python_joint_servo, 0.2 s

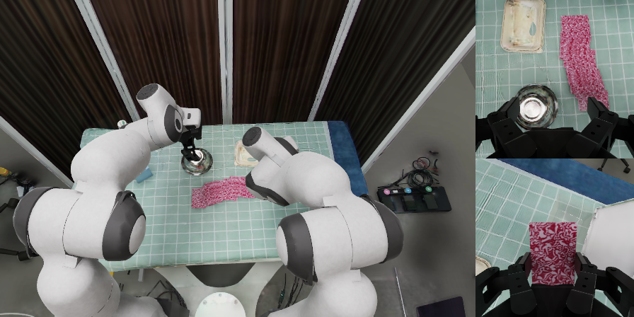R joints 7 12 5 -131 -44 132 63, 516 -226 133, 8 -50 -86, -89 -42 16, 53. L joints -13 10 7 -123 -29 132 54, 561 124 202, 2 -35 -94, -100 -8 1, 85. Camera -17 -49 1189, 49 2 -87, 8 -100 2
right.servo_j([0.129, 0.209, 0.090, -2.285, -0.766, 2.297, 1.103])
right.gripper.move(0.053)
left.servo_j([-0.234, 0.167, 0.122, -2.145, -0.507, 2.312, 0.935])
left.gripper.move(0.085)

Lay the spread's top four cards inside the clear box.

right.servo_j([0.152, 0.241, 0.072, -2.244, -0.790, 2.220, 1.267])
right.gripper.move(0.043)
